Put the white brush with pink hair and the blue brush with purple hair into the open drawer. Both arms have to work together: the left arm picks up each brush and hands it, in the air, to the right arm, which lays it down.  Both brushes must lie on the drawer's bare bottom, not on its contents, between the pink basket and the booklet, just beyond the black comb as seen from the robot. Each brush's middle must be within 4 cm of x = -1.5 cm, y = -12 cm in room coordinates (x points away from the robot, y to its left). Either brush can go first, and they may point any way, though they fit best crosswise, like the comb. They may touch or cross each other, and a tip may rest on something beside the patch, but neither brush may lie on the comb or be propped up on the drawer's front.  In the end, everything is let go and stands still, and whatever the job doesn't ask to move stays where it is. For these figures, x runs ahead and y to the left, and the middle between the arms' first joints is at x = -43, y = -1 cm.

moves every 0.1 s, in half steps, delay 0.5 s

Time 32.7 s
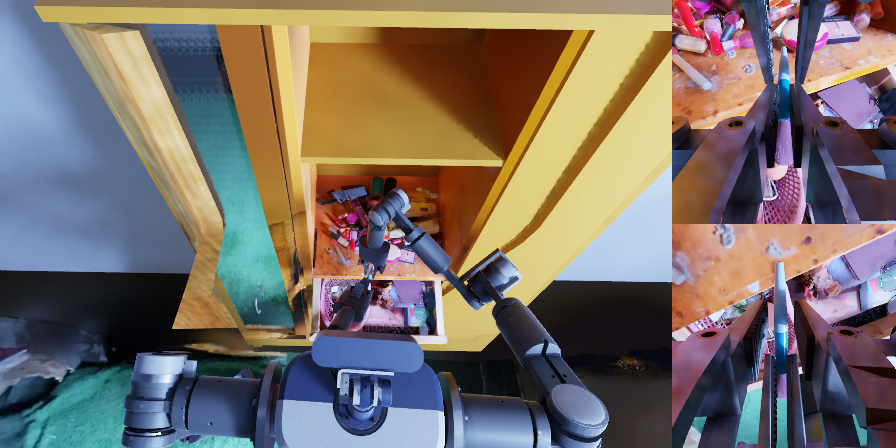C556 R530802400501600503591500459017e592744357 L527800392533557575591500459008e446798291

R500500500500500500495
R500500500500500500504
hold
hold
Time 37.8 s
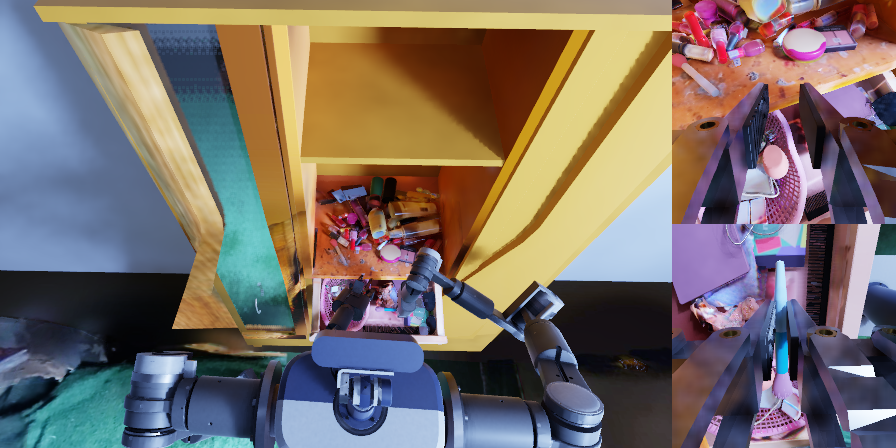C556 R554821375501598518495518402008e626765343 L526795392533557575591500459023e448797291

hold
R493542507500496500500e500522482
R486624516500490500500e493560445
R491648505498490498500e492570435
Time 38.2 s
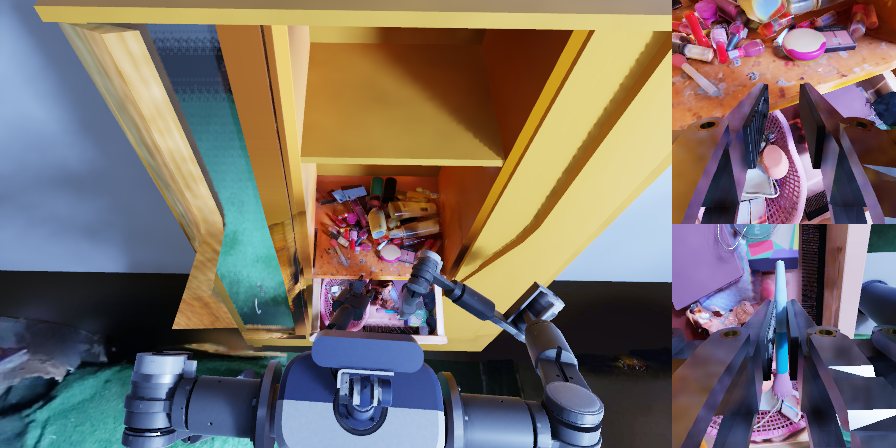C556 R555821374502598518492518402008e627767341 L526795392533557575591500459023e448797291

R502584486494496497500e495538461
R501522490
hold
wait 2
R494504501
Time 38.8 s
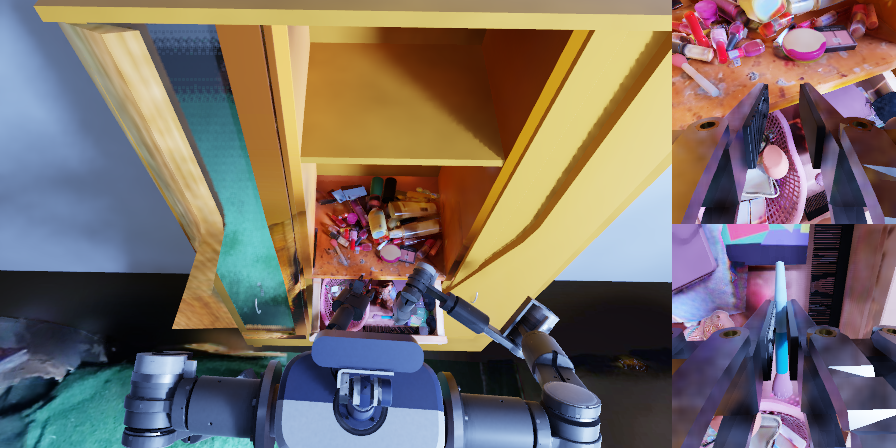C556 R554841376502598518498518402008e626775334 L526795392533557575591500459023e448797291

R492510503
R488514503
R488516503
R490512501
R494510499
R496510501e491512489
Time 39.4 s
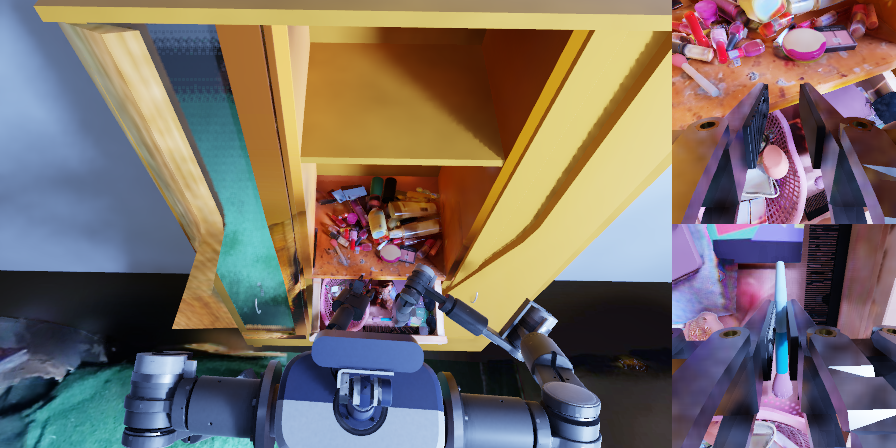C556 R553843376501598517498517402008e625776333 L526795392533557575591500459023e448797291

R498512502e492512487
R496512500
R498506498500500500514
R500502498500500500512
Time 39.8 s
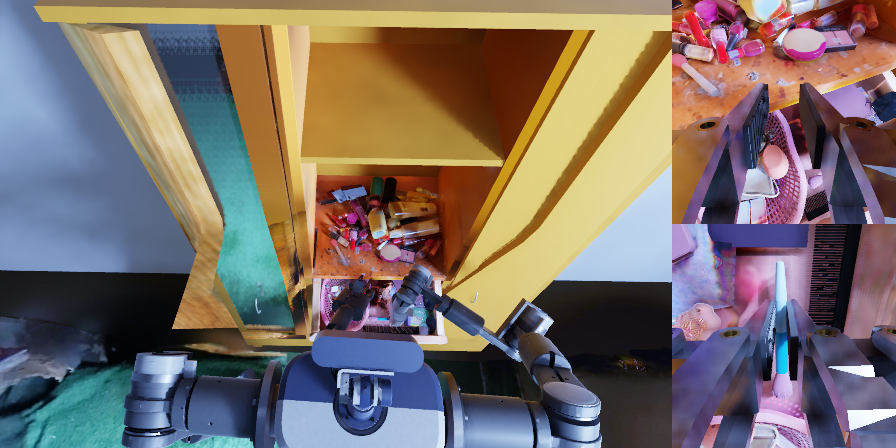C556 R551845377501598518498518402008e623777333 L526795392533557575591500459023e448797291

R500500500500500500510
hold
hold
hold
